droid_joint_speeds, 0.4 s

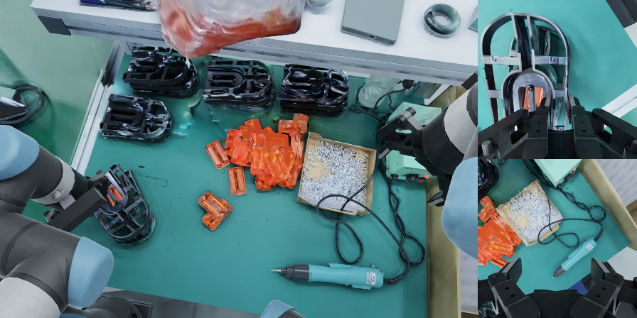R joints -203 -116 116 -89 -91 17, 329 -230 309, -3 0 -100, -64 -76 2, 85. L joints -190 -116 152 -124 -93 118, 242 310 81, -4 -5 -100, -79 61 0, 18. Camera 148 -7 787, 33 5 -94, 16 -99 0

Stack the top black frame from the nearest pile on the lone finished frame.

[0.00, 0.00, 0.00, 0.00, 0.00, 0.00, 0.00, -0.01, 0.09, 0.05, -0.12, 0.01, -0.01, 1.00]
